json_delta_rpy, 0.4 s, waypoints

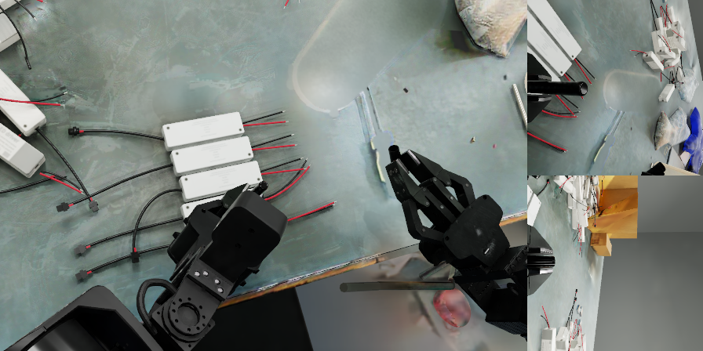R 258 -189 159, 89 45 -3, 45 -90 0, 12. L 269 -17 90, 54 -64 -54, -76 -65 0, 12. Camera 188 170 719, 16 -32 -93, -26 -92 28

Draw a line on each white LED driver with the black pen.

{"right": {"position": {"x": 0.0, "y": 0.1, "z": 0.1}, "rotation": {"roll": 0.1, "pitch": -0.1, "yaw": 0.0}, "grip": 0.00}, "left": {"position": {"x": 18.5, "y": -32.2, "z": -6.2}, "rotation": {"roll": 0.0, "pitch": 0.0, "yaw": 0.1}, "grip": 0.00}}
